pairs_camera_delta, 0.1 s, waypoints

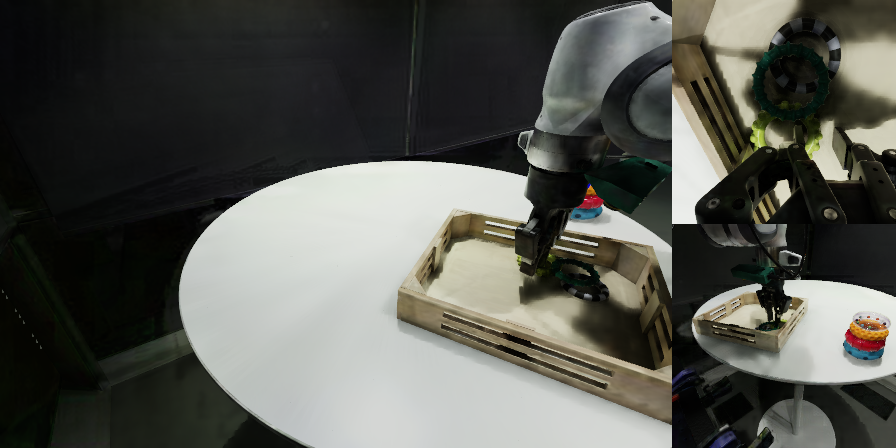R 323 64 527, 6 88 47, -79 33 -51, 32. Camera 350, -5 -87 -48

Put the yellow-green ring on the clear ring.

position x=+2 y=+1 z=+3 rotation rx=+0.8 ry=-0.3 rz=+0.3 grip=-1
